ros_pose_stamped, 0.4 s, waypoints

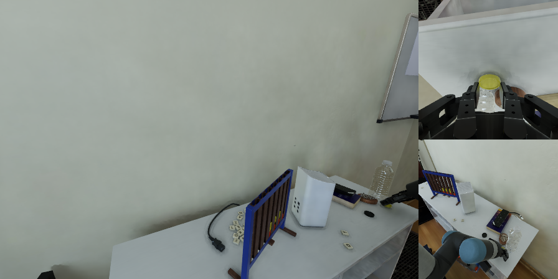R 422 -451 25, 60 -4 -80, 7 100 0, 29. Camera 111 525 503, 90 -34 -28, -36 -93 0
pose: {position: {x: 0.4215, y: -0.4509, z: 0.0247}, orientation: {x: 0.035, y: 0.949, z: -0.011, w: 0.314}}
gripper: {position: 0.0288}

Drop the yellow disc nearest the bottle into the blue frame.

pose: {position: {x: 0.4086, y: -0.4412, z: 0.0882}, orientation: {x: 0.137, y: 0.947, z: 0.010, w: 0.289}}
gripper: {position: 0.0000}
